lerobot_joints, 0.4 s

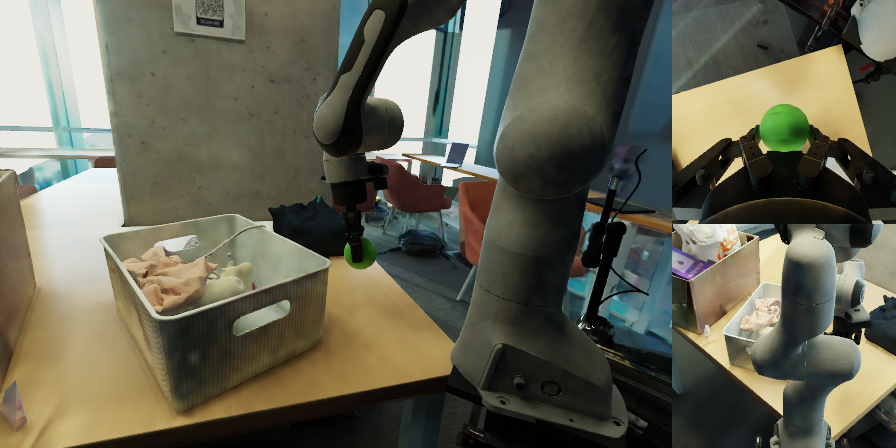R joints -2 -3 -19 -157 -6 142 92, 308 -128 129, -23 4 -97, -44 89 13, 67. Camera 17 513 415, 45 -84 -30, -87 -49 5
{"j1.pos": -2.4, "j2.pos": -2.7, "j3.pos": -19.3, "j4.pos": -157.5, "j5.pos": -5.8, "j6.pos": 141.6, "j7.pos": 91.6, "grip.pos": 79}

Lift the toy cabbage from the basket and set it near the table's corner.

{"j1.pos": -2.3, "j2.pos": 8.6, "j3.pos": -18.0, "j4.pos": -156.7, "j5.pos": 0.8, "j6.pos": 151.8, "j7.pos": 87.0, "grip.pos": 32}
